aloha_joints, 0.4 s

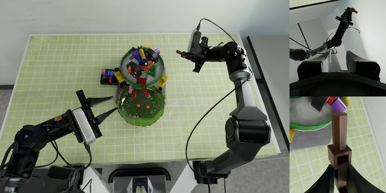R joints -4 102 -94 32 56 -95, 465 -234 249, 52 38 -76, 85 -27 45, 14. L joints -10 48 -47 -81 53 101, 189 77 383, 45 -88 -13, 87 39 31, 28. Camera -3 1 868, 41 -4 -91, -4 -100 3
[-0.166, 0.843, -0.824, -1.416, 0.926, 1.757, 0.28, -0.077, 1.773, -1.637, 0.559, 0.984, -1.664, 0.14]

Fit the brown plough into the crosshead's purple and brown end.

[-0.181, 0.873, -0.841, -1.466, 0.973, 1.808, 0.28, 0.002, 1.672, -1.531, 0.658, 1.000, -1.688, 0.00]
